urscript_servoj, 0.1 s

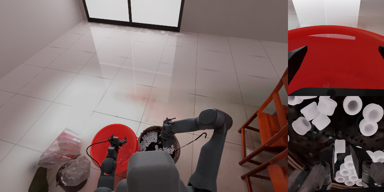R joints -120 -68 56 105 -22 19 -18, 460 -125 325, 16 15 -97, -26 96 11, 25. L joints 78 -77 -31 -115 -9 25 6, 534 205 358, 94 -16 -29, -18 -98 -2, 101. Camera -102 27 1503, 68 -3 -74, -6 -100 -1
servoj([-2.0974, -1.1834, 0.9691, 1.8368, -0.3837, 0.3328, -0.3088]) # right
rq_move(191) # right
servoj([1.3671, -1.3520, -0.5331, -2.0070, -0.1612, 0.4351, 0.1051]) # left
rq_move(0) # left

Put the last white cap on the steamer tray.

servoj([-1.9836, -1.1399, 0.9590, 1.8992, -0.3675, 0.3835, -0.3222]) # right
rq_move(138) # right
